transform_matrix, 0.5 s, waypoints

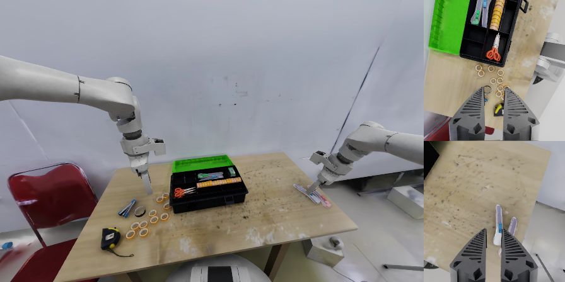R 433 -480 59, 21 11 -97, 52 -86 1, 42. L 348 288 187, 0 0 -100, -91 -41 0, 57. Base. Camera -120 26 672, 87 0 -50, -1 -100 -1
right matrix: 0.830 0.517 0.208 0.433 0.505 -0.856 0.112 -0.480 0.236 0.013 -0.972 0.059; gripper: 0.042
left matrix: 0.413 -0.911 0.003 0.348 -0.911 -0.413 -0.002 0.288 0.003 -0.002 -1.000 0.187; gripper: 0.057
base: 0.000 0.000 0.000

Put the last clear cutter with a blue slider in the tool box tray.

right matrix: 0.854 0.476 0.211 0.430 0.463 -0.879 0.111 -0.501 0.238 0.003 -0.971 0.052; gripper: 0.044
left matrix: 0.414 -0.910 0.001 0.348 -0.910 -0.414 -0.002 0.288 0.002 0.000 -1.000 0.187; gripper: 0.058
